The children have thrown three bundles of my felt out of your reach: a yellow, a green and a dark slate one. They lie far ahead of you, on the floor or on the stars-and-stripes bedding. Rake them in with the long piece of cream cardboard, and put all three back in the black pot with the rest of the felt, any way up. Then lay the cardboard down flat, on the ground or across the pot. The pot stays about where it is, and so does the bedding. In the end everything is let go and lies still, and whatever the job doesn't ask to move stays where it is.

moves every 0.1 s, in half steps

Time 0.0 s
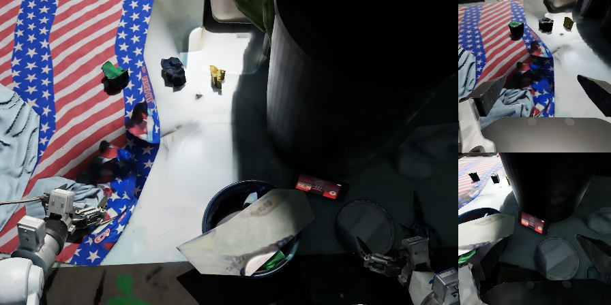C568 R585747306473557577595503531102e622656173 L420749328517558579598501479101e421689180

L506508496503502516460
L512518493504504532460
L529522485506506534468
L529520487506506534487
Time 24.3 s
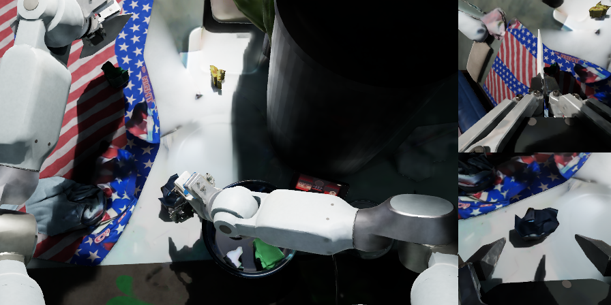C568 R470781335454581536561499579102e585682287 L428706412494581559556551435002e416670282

L493502526500494500499e545508522
L499502522500494498499
Re497486516 L493500518
Re495484516 L497498518500496500499
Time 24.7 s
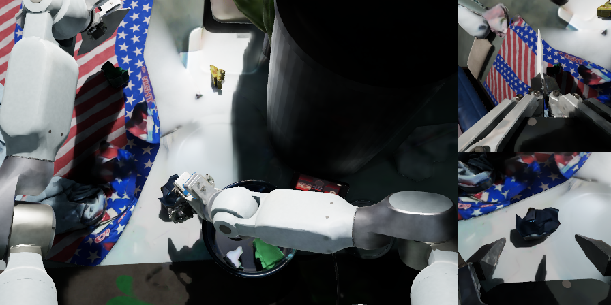C568 R469781334454581536562500579102e584681288 L427707416493581558558551436002e422671285

L497500516e531502516
L497498516500496500499e535504516
L503502514
L497500510
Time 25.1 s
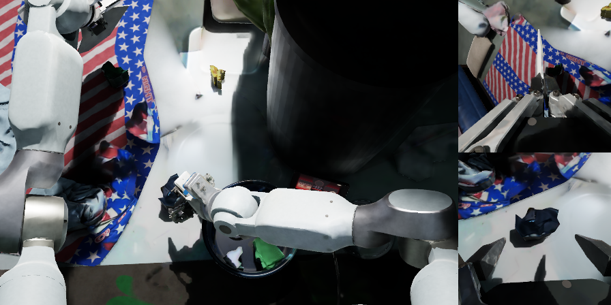C568 R469781335454581536561500579102e584681288 L426707418492581558559551437002e427671287

L498496506
L502496502
L502496502
L502496502
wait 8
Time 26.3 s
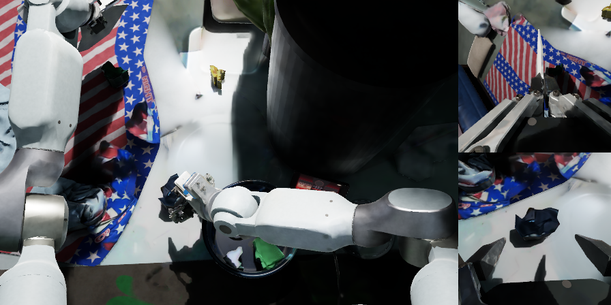C568 R469781335454581536561500579102e583681289 L426707419491581558559551438002e427671288

R483518511502500504500
R465538520504500506500
R469552518
R477554519
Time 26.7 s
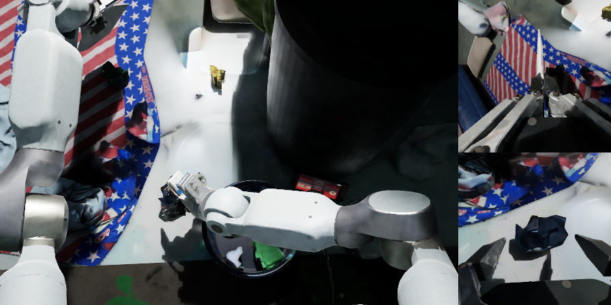C568 R463788338451579538561500579102e576683288 L426707419491581558559551438002e427671288

R487542519
R491532516
R498518506500500500460e487512489
R500508500500500500460e499510490
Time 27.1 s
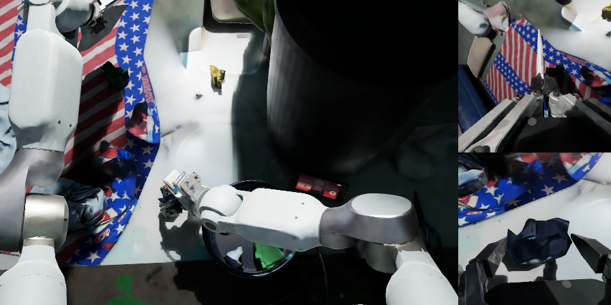C568 R460792341451579538561500579086e570685287 L426707419491581558559551438002e427671288

R502504498498502500460
R504504498498500498460
R504504498500500498460
R504504498500500500460
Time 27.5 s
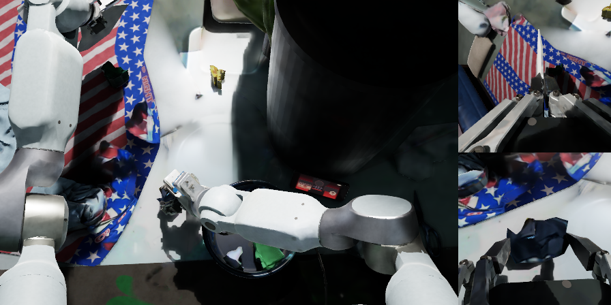C568 R460792341451579538561500579080e571685287 L426707419491581558559551438002e427671288

R506470494
R509436490
R501400488
R491382482
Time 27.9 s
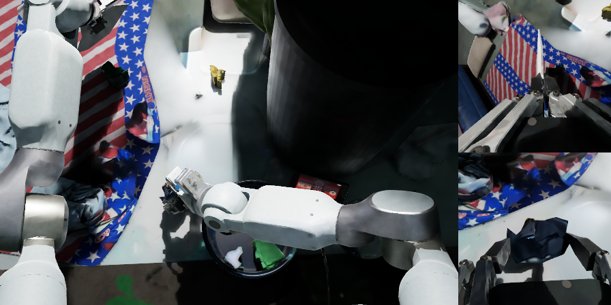C568 R464781338453580538562499578080e579682289 L426707419491581558559551438002e427671288

R493374474
R495372472
R491418484
R488464493
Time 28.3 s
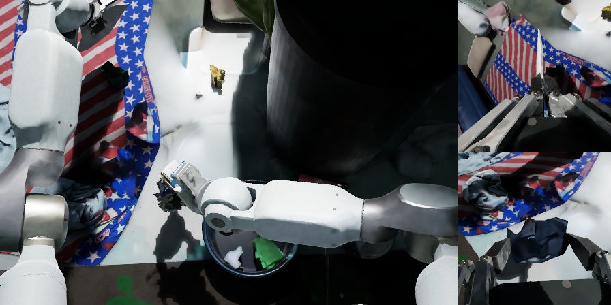C568 R464762335452579538562500579080e587679290 L426707419491581558559551438002e427671288

R496494498
hold
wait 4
R524496493500516498490
R549494485498534498490
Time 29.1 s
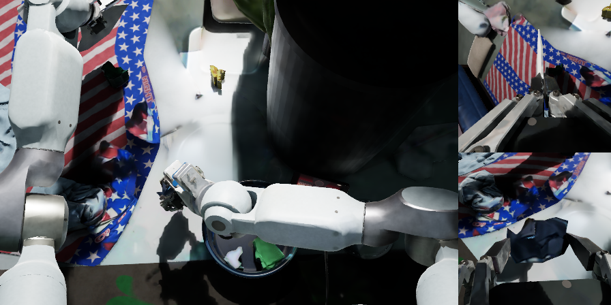C568 R468762335456579542568498573080e588680288 L426707419491581558559551438002e427671288

R554496471496538502490
R552494471496538504490e520520469 Le520510501
R553494475496538502490e515516473 Le524512501
R553492477498536500490 L506506498
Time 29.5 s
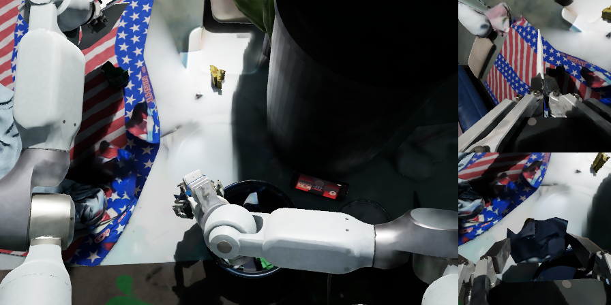C568 R480760330470580552586500551080e592685280 L427706419492581558559551438002e430672288

R553494473498538500490 L496504498
R555496475498538500490 L494502500
R545496476496532502490 L490530505498498498499
R539498482498528502490 L485558513496498496499e530502510
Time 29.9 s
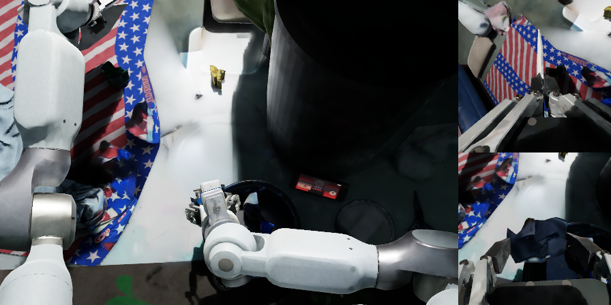C568 R491760326484581557596500527080e593690273 L425710420492581558560551438002e431672289

R537496486498526502490 L483576515492498494499e529494516
R521500489498514500490e498518470 L492548508494498496499
R529496489500520500490e496522464 L494544506
R547496482498534500490 L497556510
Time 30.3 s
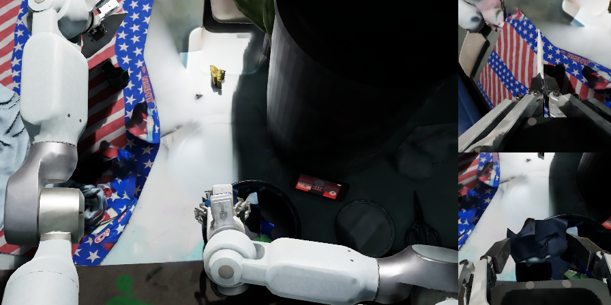C568 R498759324495581558599499511080e592694267 L422720423492582556561549438002e434671290

R529498483498524502490 L500550502
R527502485498524502490 L517530481
R545506484498534500490 L536514470
R533536486498534502490e475532447 L544510460500504498499
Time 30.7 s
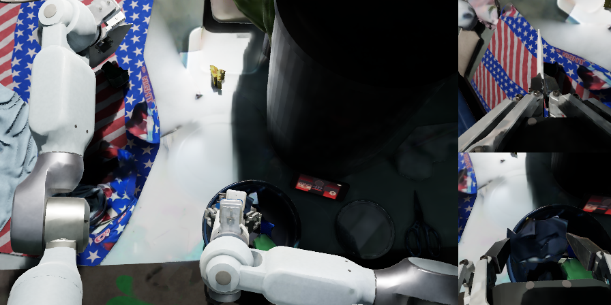C568 R506760322506581558599500490080e590697262 L426727418493583555562547437002e435676287

R516564493498528502490e463536442 L542504456
R513562489496522500490 L528496467
R510558495498512498490 L526498459502508498499
R504564500500506500490 L529498443502512494499
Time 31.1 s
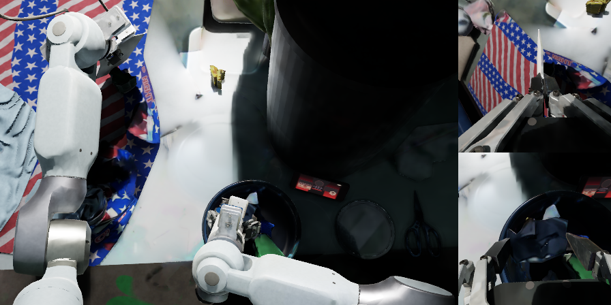C568 R507771321513582556597500477080e585702254 L433727410497583556560546435002e434683279

R504556498e483512473 L521500451502508494499e500540456
R504550496e481514471 L523498451502510496499e504536456
R502552498 L531496442502512494499
R506544498 L523498449502510494499
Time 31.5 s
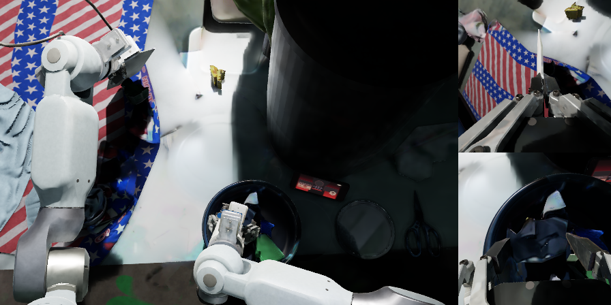C568 R508781321513582556597500477080e582704250 L438727399505582557557545431002e432691269

R504534500 L519498449502510494499
R500532500 L525496439502512494499
R502526500 L519500449502508496499
R504522502e489506489 L521498449502508496499
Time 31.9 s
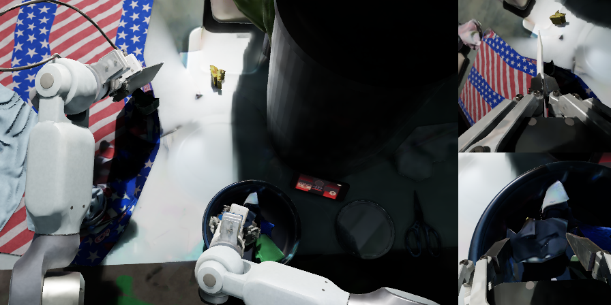C568 R508787321513582556597500477080e581704250 L443726388512581557553543427002e430696260

R502522506e489506489 L525496439502512494499
R504520504 L517498449502510494499
R504510502500502498514 L515500449500508496499
R500502502500502500508 L521498439502510494499
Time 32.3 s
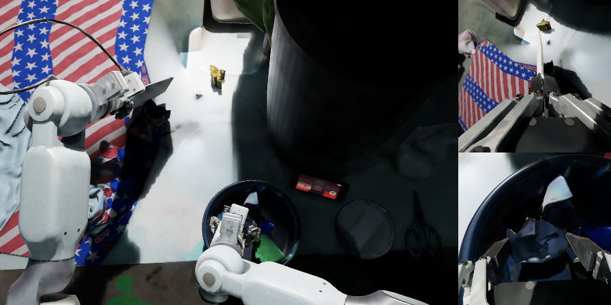C568 R508789322514582555597499476084e580705248 L449726377521580557549542424002e428699250

R500500500500502500506 L519498449502510496499
R502502502 L515500447500510496499e480506453
L519498439502512496499e475504445
L511502446502508498499
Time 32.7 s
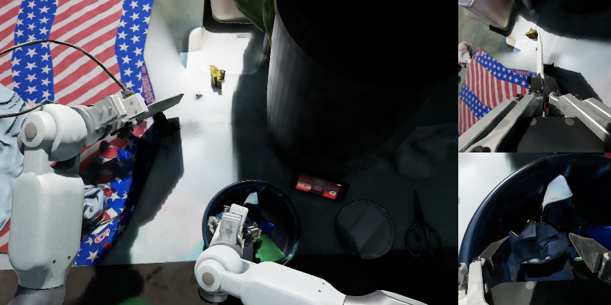C568 R508790322514582555597499476088e580705248 L454726366528578556544541420002e424700240

R500472500 L509502442498510498499
R500446500 L505496436500512498499
R496448502 L501498448500508500499
R500450500500492502514 L501500444500510500499e458484452
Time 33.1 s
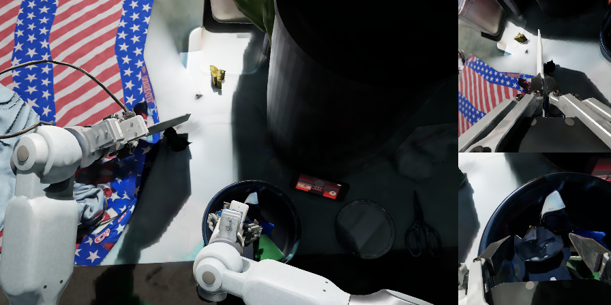C568 R508781321514582555597499476090e582704249 L456726354534578553539539417002e421701231

R506446494500484500514 L499496436500512500499e443476445
R506452496500486500510e531496484 L491502445498510504499
R505464488498482502500e537494478 L499500444500510502499
R511474483498476502500 L497498436500512500499
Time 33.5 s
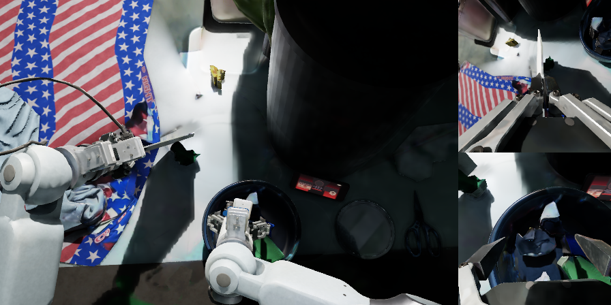C568 R510773320507583556599499489101e590703247 L457725342539578549531539413002e413697221

R517480487500478500500 L497500444498510500499e452468453
R509478484498476500500 L493498446500510502499e442458455
R509474482498472500500e553480489 L493500436500512504499
R511476489500478500500e543484484 L499502444498510502499
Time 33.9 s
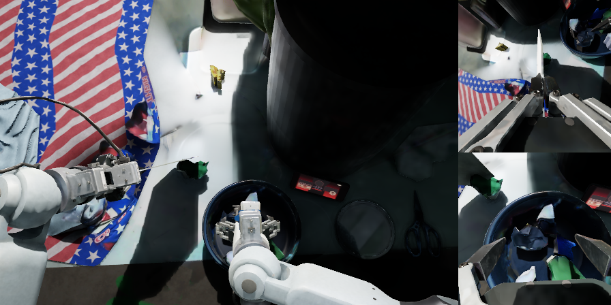C568 R513769317497583556600499507101e602698246 L458725329543579544524537410002e405690211

R513476483498476500500 L499500450500506502499e470468456
R515470481498468500500 L501498444500506502499e467460446
R523464481498464500500 L501498450
R517464479498464500500 L502492468
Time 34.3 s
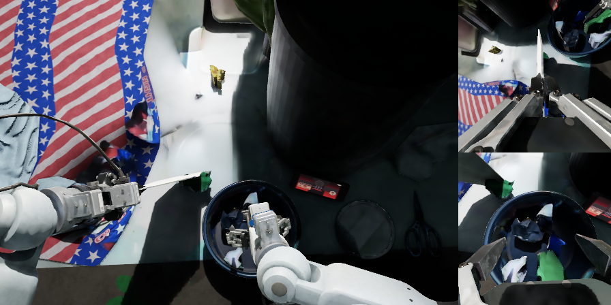C568 R517763313485584552596499529101e614690247 L459725319544579542521537409002e400685204

R517464481498466500500 L494466500504500500499
R515468481498468500500 L489446523506498502499e469478522
R513478489500478500500e542448530 L484452531508498504499e466474528
R509484490500486500500e530456534 L491458516510500505499
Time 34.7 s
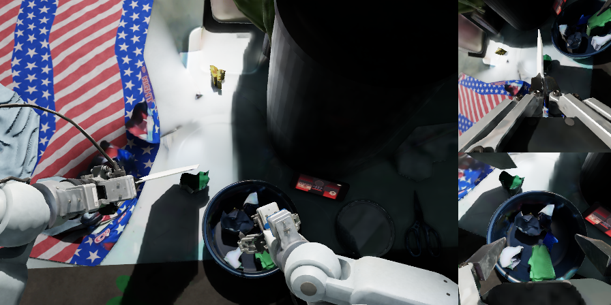C568 R520758310475585547589500546101e625679250 L459717322544578544521539410002e396681206

R505488490500486498500 L496462504508500502499
R504488492500488498500 L496460504508500502499
R504492492498490500500 L494468504508500502499e486482495
R504494494500492500500e515470523 L496474502506498502499e484482495
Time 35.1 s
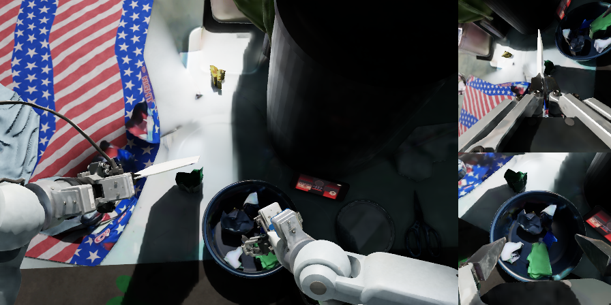C568 R521756309472585545585500553101e628674253 L459710322544576548520543412002e394679205

R506496496500494498500e513470527 L492482502504498504499
R502496494500494500500 L496482504506500502499
R502496496500494500500 L494482504
R504498494 L494482502
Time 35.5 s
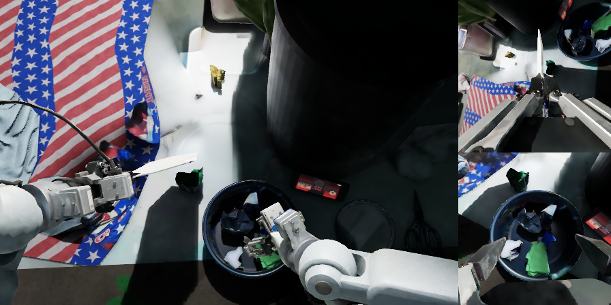C568 R521755309471585544583500555101e630670256 L459707321543576549520545413002e393678205

R502496496498494500500e507478520 L494482504504500502499
R502498494e507476524 L494486504
R504498502 L494492504e494492496
L494496504e494492496
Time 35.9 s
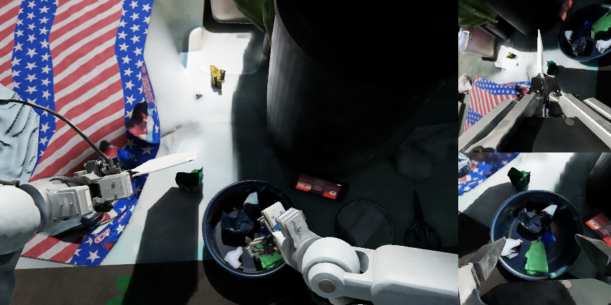C568 R522754309470585543582500557101e631667258 L459705321543575550519546413002e392677205

L494498504
R498502496 L494498504
L494498504
L496498504
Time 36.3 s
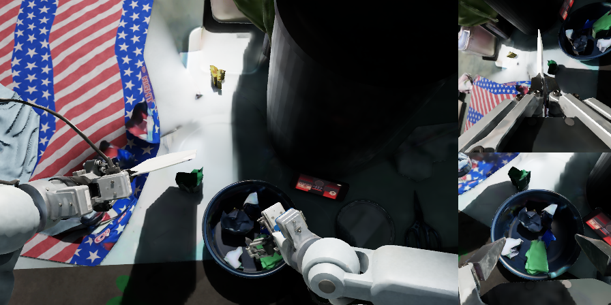C568 R522755308470585543582500558101e631667259 L459705322543575550519546414002e392677206

hold
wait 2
R483506517500490498500 L505498528502502502499
R466512536500480498500 L511496559504506504499
R461516550500476498500 L512496573504508506499
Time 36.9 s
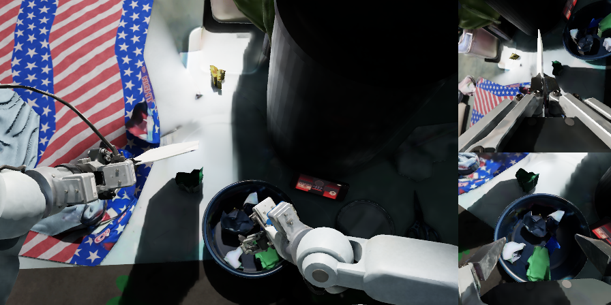C568 R516756312465585539576501566101e628668263 L460705329543575550516548414002e391677213

R482514535500486496500e481486551 L507498548
R482514535500486496500e479480557 L509498549500504504499
R470518540500478496500 L513498561500506504499
R465518552502476496500 L514496575502508504499e500492586
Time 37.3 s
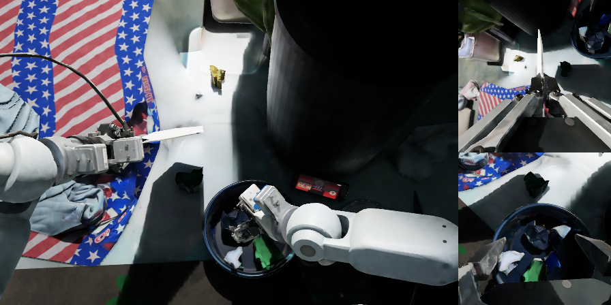C568 R509759318461586534565500576101e623665274 L463704340543576549511549414002e391678228

R482514535500486496500 L509498549502504504499e495488554
R482514533500486496500e471470559 L507498548502504504499
R468518538498480498500e460460574 L513500561502506506499
R465516554500476496500 L516498575502506506499
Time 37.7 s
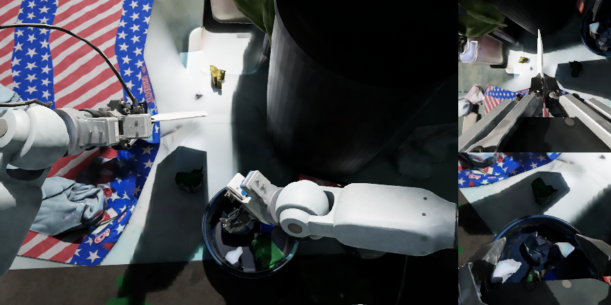C568 R502761325458587527554501584101e616661285 L465704352542577548506551414002e393677240

R484512541502486496500 L511498549
R484516537502486496500 L509500549502504502499e502482546
R472520537498480496500e447464559 L513502561502508504499e507478560
R465518550500478496500e434456569 L514502571502508506499
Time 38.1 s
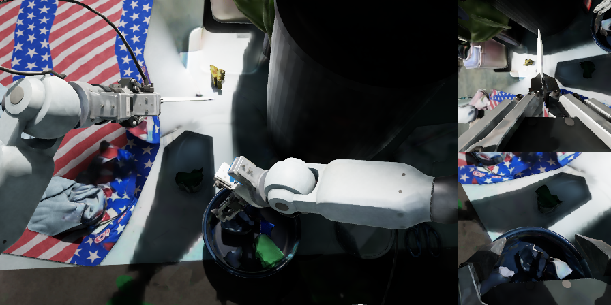C568 R495764331455587520542501591101e607657294 L469704363542578547500552415002e395675252

R486510543502486496500 L509500549
R484520539500486496500 L512502547500504504499
R466528540500480496500 L515504561502506506499e519480557
R457528554502480496500e418482544 L522504571502506504499e523476565
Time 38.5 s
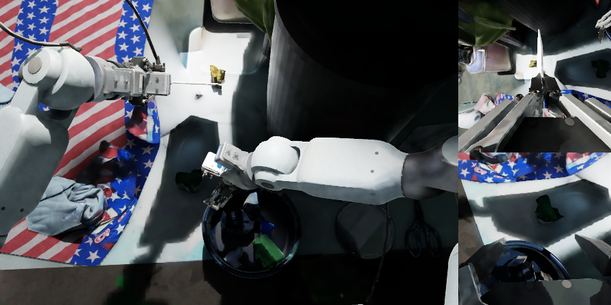C568 R488768338454588514529500596101e596654302 L472704374542578546495553415002e400673263

R480518541500488496500e444480531 L510504547
R484530533502496496500 L512504547500504504499
R473548527502498498500 L517506559502506506499
R459558518 L524506569502506504499
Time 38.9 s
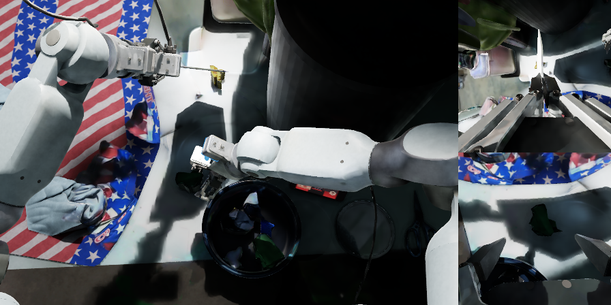C568 R481775344454588512524499597101e584654306 L476705385541579545489553416002e406670273

R477540517 L512506547
R497518512 L510506547502504504499e518476537
R506506506 L517508561502506506499e529470550
R504502502 L523508565502506506499
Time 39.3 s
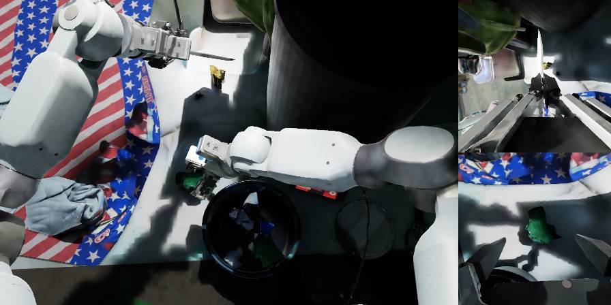C568 R479778346455588513525499597101e580657306 L480706396541580544484554417002e412667282

L512506547
L506506536500502502499
L508506536
L510504535500502502499
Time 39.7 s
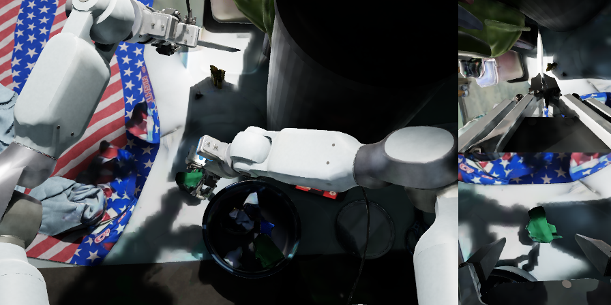C568 R479778346455588513525499597101e580657306 L483707403541580544481554418002e419664288

L505504528500502504499
L503502524
L503502520502502502499
L501502516
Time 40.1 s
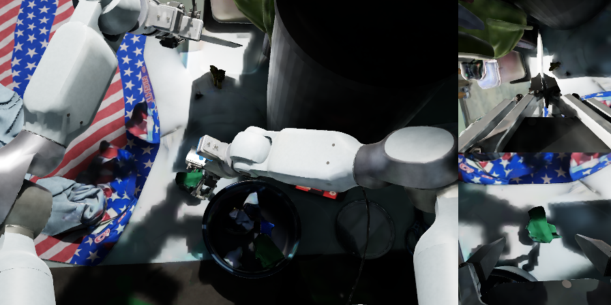C568 R479778346455588513525499597101e580657306 L485708408540581543479554419002e422661292

L501502516
L503500516
L503500516
L501500510500502502499
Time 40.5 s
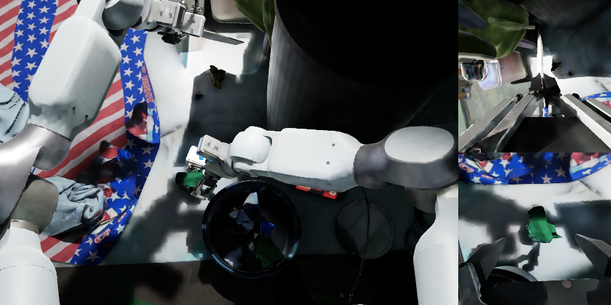C568 R479778346455588513525499597101e580657306 L486708410540581543478554419002e425660293

L500500506
hold
hold
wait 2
R482522501498496502500
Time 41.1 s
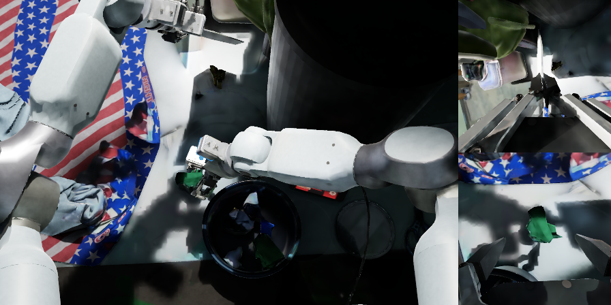C568 R479779346454588512524499597101e578658306 L486708411540581543478554419002e425660294

R462542504500494504500
R462554506
R472556507
R484546509
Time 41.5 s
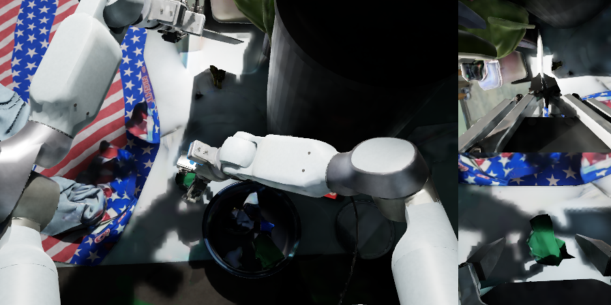C568 R472788346453587511522500598101e569665304 L485708411540581543478554419002e425659294

R488534507e471536480
R494518506500500500460e487526485
R494504502498502502460
R496496504500500500460
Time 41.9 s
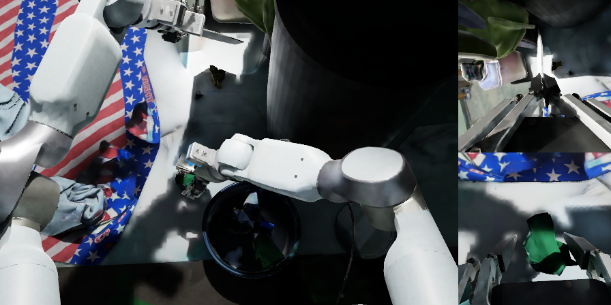C568 R471792347453588511522500598066e565669301 L485708411540581543478554419002e425659294

R494496502500500500460
R494496500500500500460
R498498500500500500460
R498498502500500500467
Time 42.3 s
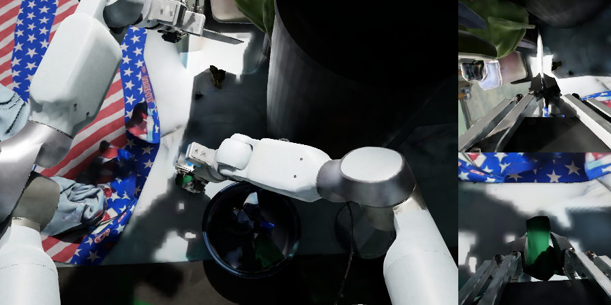C568 R471792347453588511522500598035e565668302 L485708411540581543478554419002e425659294

R498498502500500500466
R498498502500500500466
R502466496
R504432492
